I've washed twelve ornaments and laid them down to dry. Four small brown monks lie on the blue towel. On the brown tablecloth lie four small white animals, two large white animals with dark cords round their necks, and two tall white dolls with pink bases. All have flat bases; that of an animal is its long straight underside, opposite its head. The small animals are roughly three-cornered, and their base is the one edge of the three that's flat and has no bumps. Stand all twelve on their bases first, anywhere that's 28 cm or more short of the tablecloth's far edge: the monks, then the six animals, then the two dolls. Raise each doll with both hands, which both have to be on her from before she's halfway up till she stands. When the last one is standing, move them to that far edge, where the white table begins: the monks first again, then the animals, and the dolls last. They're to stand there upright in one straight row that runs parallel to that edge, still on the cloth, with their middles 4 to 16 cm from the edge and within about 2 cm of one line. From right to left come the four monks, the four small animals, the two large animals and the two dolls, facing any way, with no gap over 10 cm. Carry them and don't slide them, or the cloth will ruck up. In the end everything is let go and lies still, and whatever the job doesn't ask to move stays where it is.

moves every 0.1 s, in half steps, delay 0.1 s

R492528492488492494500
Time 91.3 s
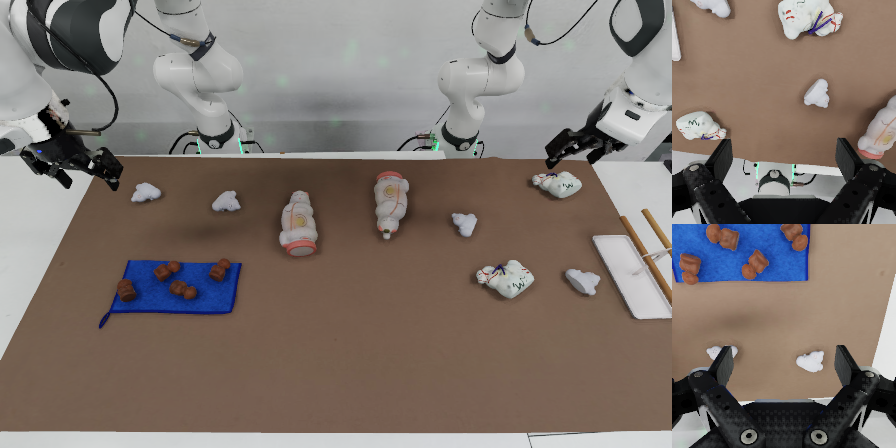C553 R386646379496599511400496503087e402585490 L623640393498598521401501485088e616586497

R484556486476482488500
R484556492478482488500
R484566504474480484493
R488568506468476479493
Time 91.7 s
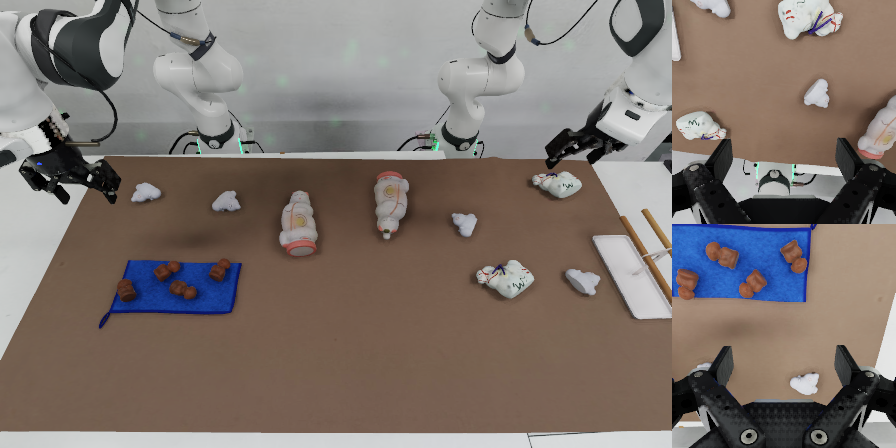C553 R383653375498600502400498496087e402585492 L623640393498598521401501485088e616586497

R494550510472480484493
R490558512470478483500
R492562508466476483500
R496548508470480485500
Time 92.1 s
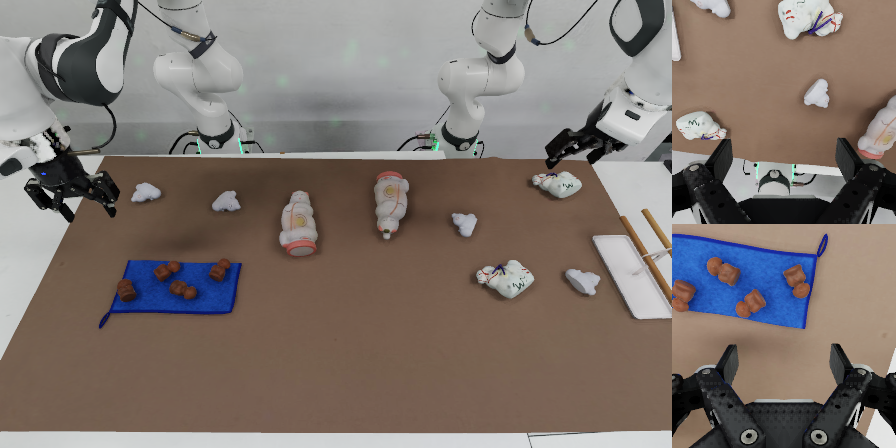C553 R380663372505599488401504485080e401584497 L623640393498598521401501485088e616586497

R490558508468480487493
R490562504464478487493
R494548504470482489493
R492550506470482489500
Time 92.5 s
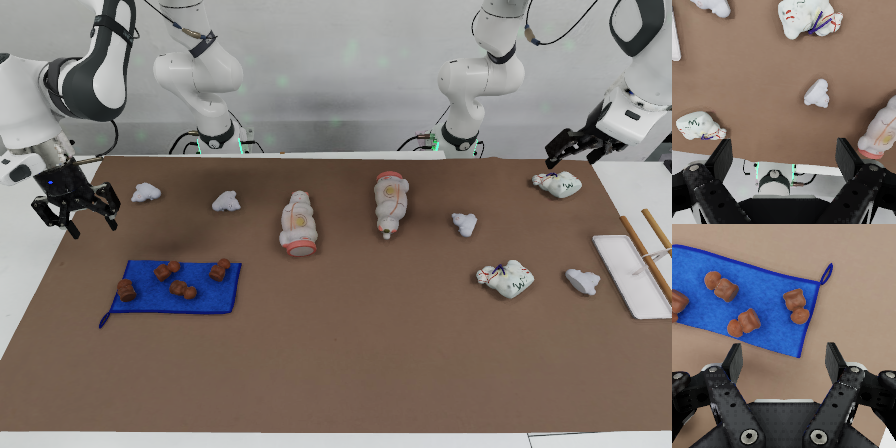C553 R378673370513596473404505473073e400583500 L623640393498598521401501485088e616586497

R496544502470482491500
R496542500468482491500
R500530502478486494500
R502526500480488496492
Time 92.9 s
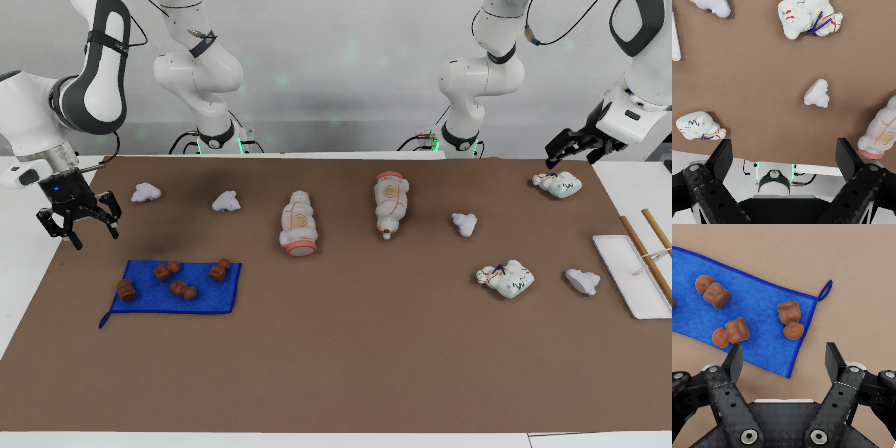C553 R375681369519590462407504464073e399583500 L623640393498598521401501485088e616586497

R502522496482490496492
R502524492482490496492
R500524494486492498500
R498524492488494498500
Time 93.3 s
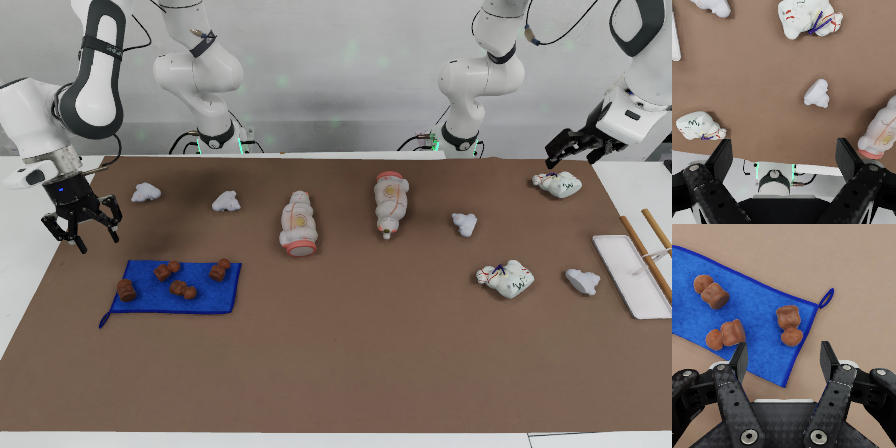C553 R374685370523587455409503459065e398583500 L623640393498598521401501485088e616586497

R498522490488494498500
R498522488488494498500
R498524488488494500500
R498520490490496500500
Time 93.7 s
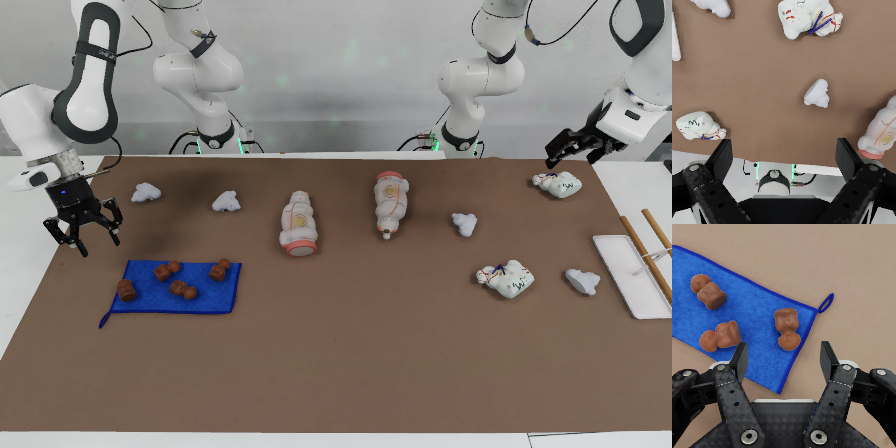C553 R374688369525584452410502456065e398583499 L623640393498598521401501485088e616586497

R500514492494498500500
R502508494
R502504494
R502502494
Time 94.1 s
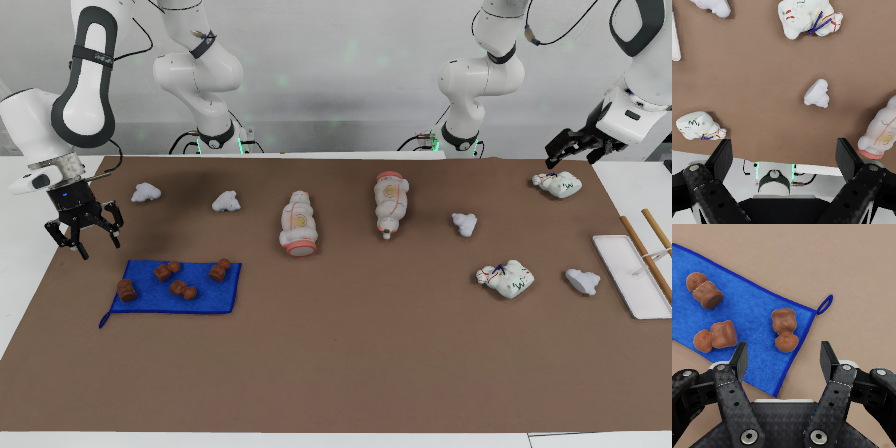C553 R373689369525583450411501455065e398584497 L623640393498598521401501485088e616586497

R502502494
R502504494
R502504496
R500504498
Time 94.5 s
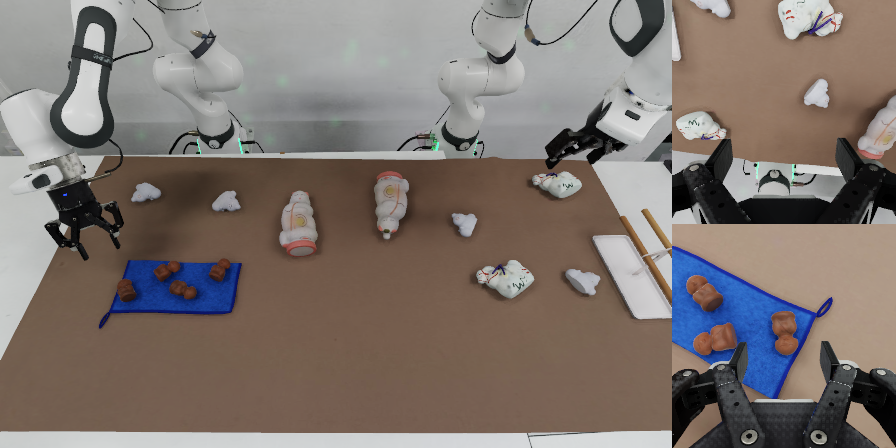C553 R374689368526582449411500455065e398584497 L623640393498598521401501485088e616586497

hold
hold
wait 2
R504526488
R510554478
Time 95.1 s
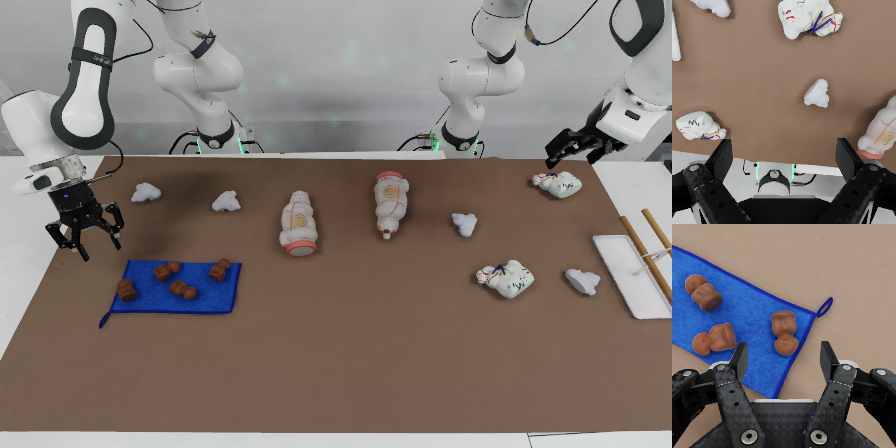C553 R374690368526582449411500455065e398584496 L623640393498598521401501485088e616586497

R508558478
R509572470
R511576462
R511572458
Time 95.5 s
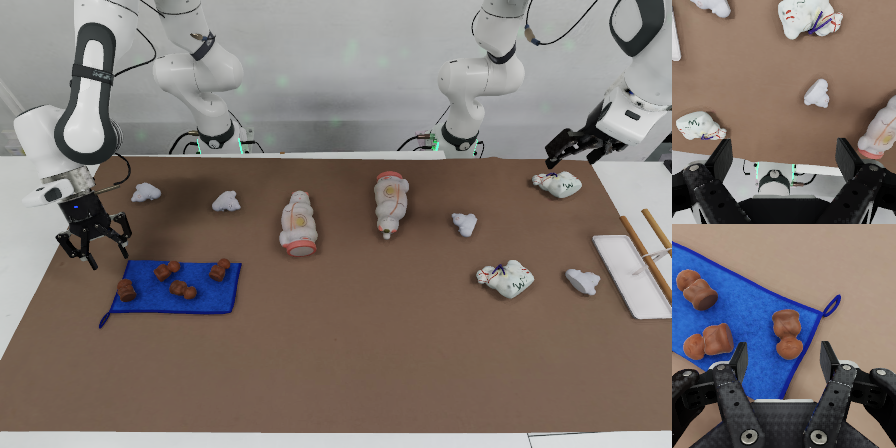C553 R375699366526582449411501455065e399585490 L623640393498598521401501485088e616586497

R511572456
R511570456
R509558460
R509548462
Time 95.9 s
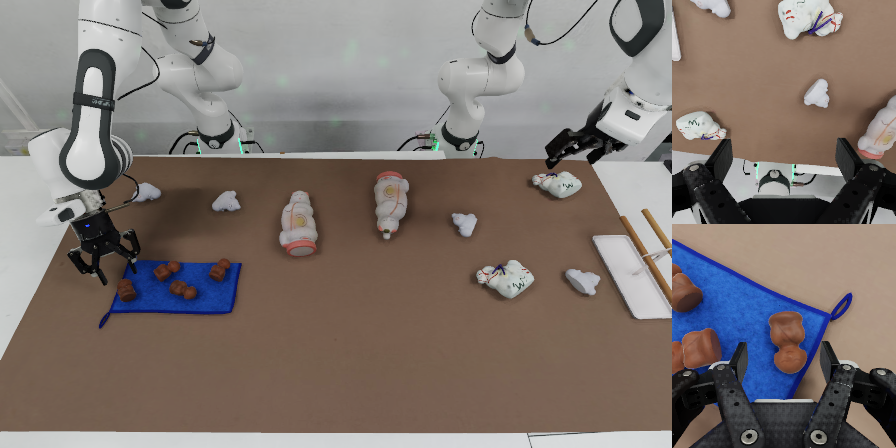C553 R377710362526582449411500455065e401589480 L623640393498598521401501485088e616586497

R507536468
R504526472
R502512478
R500502484
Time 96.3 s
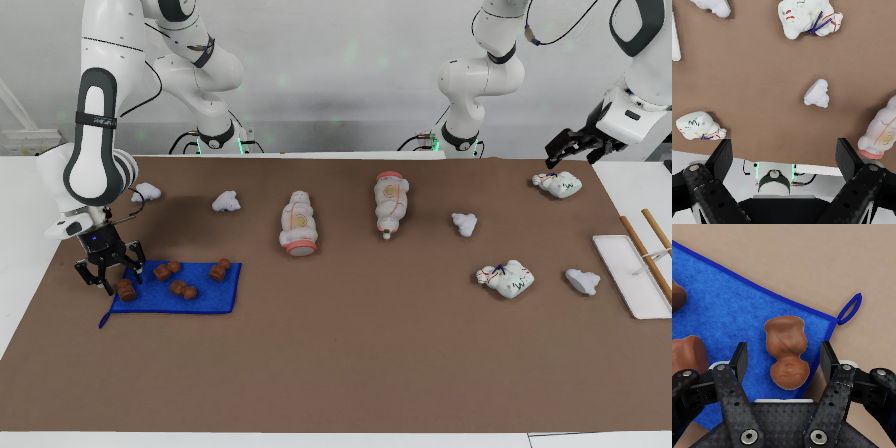C553 R378716359525583450411500455065e402592473 L623640393498598521401501485088e616586497

R500496486
R500494488
R502496490498500498460
R502496490498500498460
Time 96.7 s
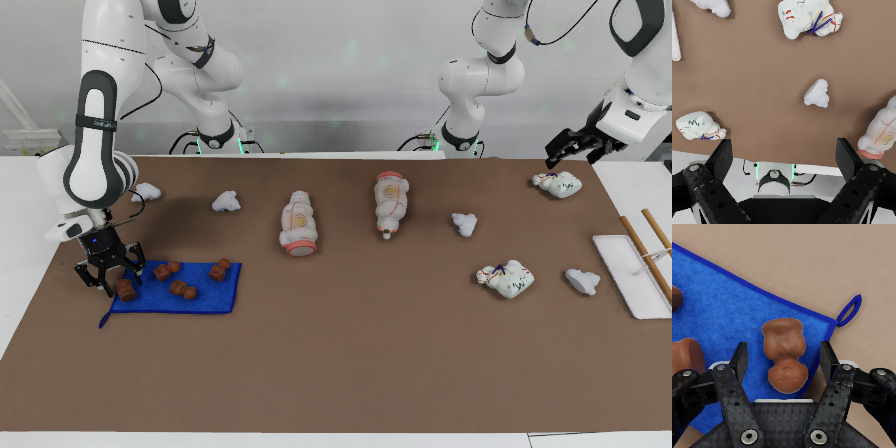C553 R378717359525583450411500455065e402592472 L623640393498598521401501485088e616586497

R500498492498500498460
R498500494500500500460
R498502496500500500465
R498502498500500500465
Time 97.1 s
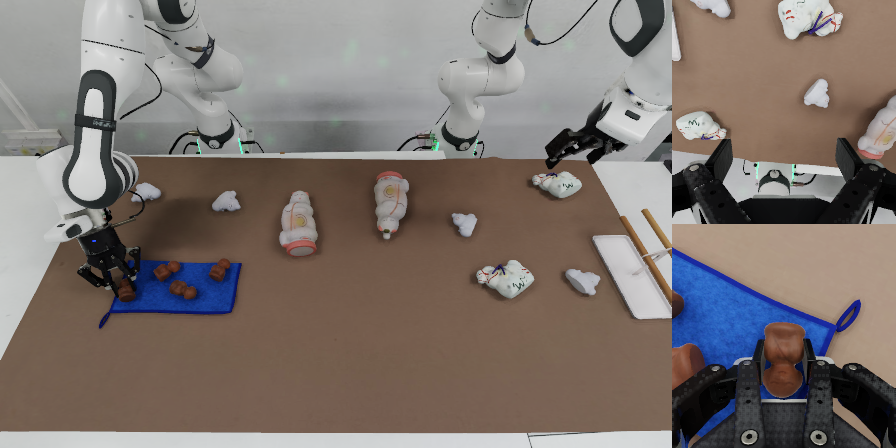C553 R379716358526582449411500455035e402592472 L623640393498598521401501485088e616586497

R498488498506498502465
R498474500512496506490
R500462504526494512490
R502452506536492517490
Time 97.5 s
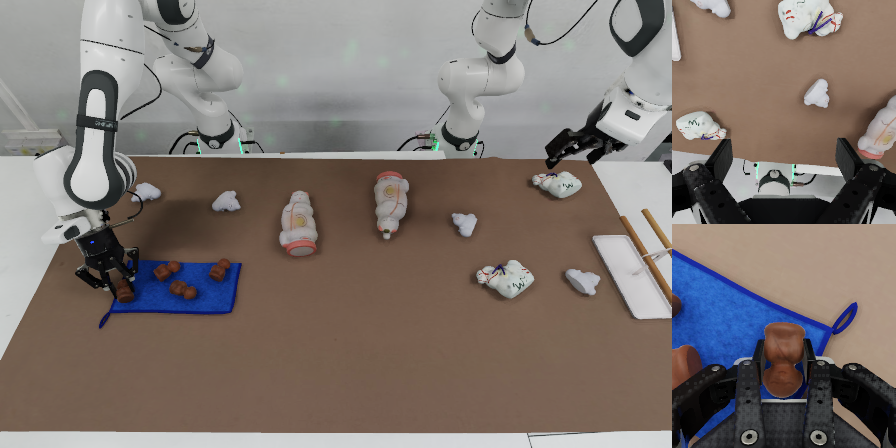C553 R378715357524584452411499454035e402592472 L623640393498598521401501485088e616586497

R506454510542492521490
R508460514544490523490
R502460520544492525490
R492460522546492527490
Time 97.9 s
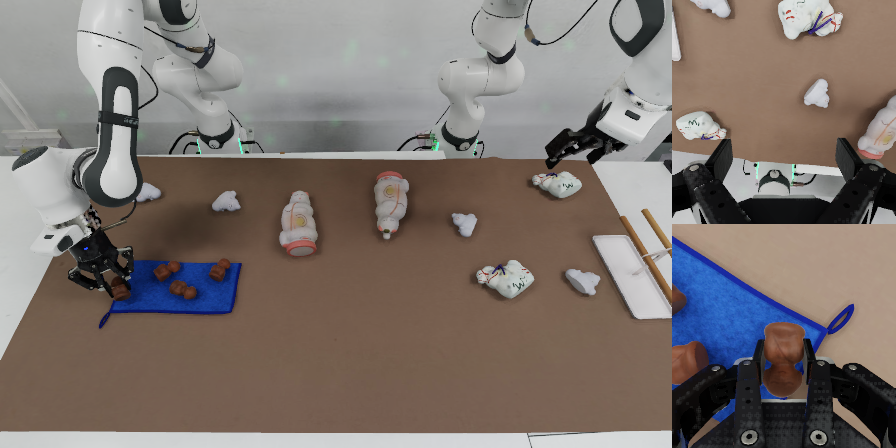C553 R378710357517594471414500448035e403592472 L623640393498598521401501485088e616586497

R474466526546492529490
R458472527547492533490
R444488527547492535490
R438498527547492539490
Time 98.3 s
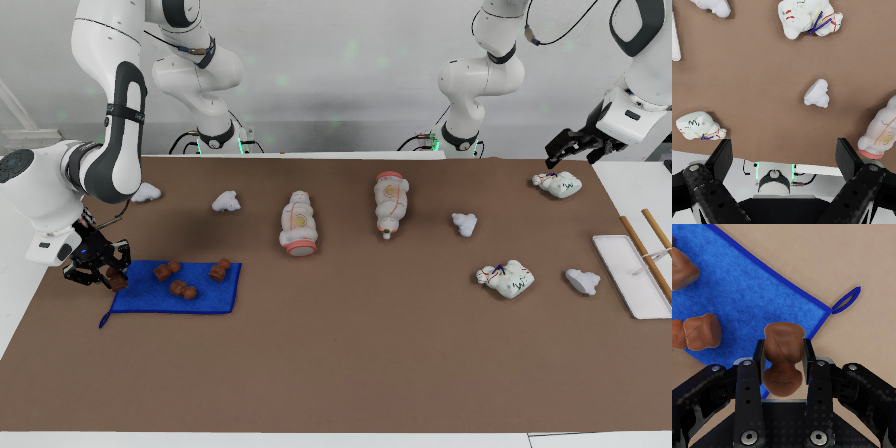C553 R377705360507600493418502443035e404593470 L623640393498598521401501485088e616586497

R436504527545492541490
R434506525545494543490
R434504525545494543490
R432500525545492545490
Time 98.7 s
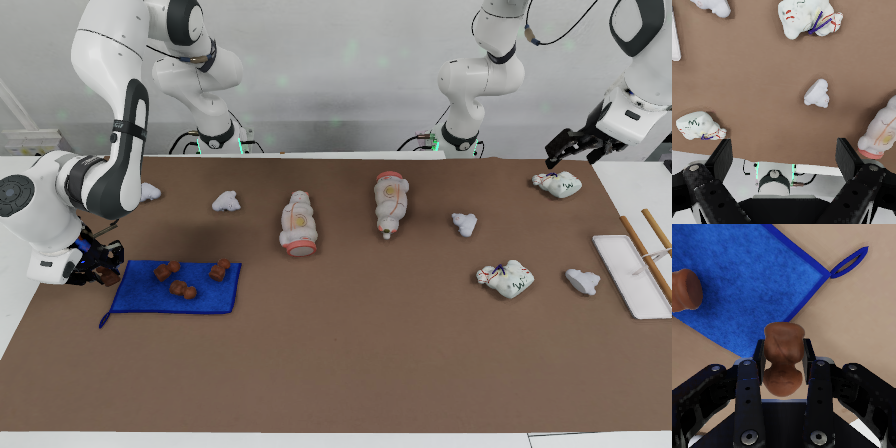C553 R370707364492598515422503438035e407599462 L623640393498598521401501485088e616586497

R430500525543492547490
R430498525541492549490
R432498525541492551490
R434494525541492551490
